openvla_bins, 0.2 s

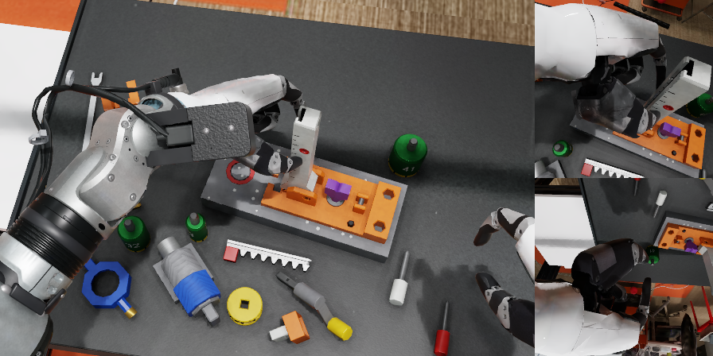R 182 70 566, -39 -2 92, -8 -100 -5, 24, tips 11 85 182, 0 124 182, -11 82 116, -28 85 117, -46 87 119. L 37 -31 705, 66 49 57, -30 86 -41, 20, tips 6 -83 183, -4 -122 179, -16 -84 118, -33 -83 117, -51 -87 118. Camera 765, 0 -41 -91

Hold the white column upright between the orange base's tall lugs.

128 128 128 128 128 128 83 128 128 128 128 128 128 128 128 128 128 128 128 128 128 128 129 129 129 128 128 129 0 128 128 128 128 128 128 128 128 128 128 128 128 128 128 128
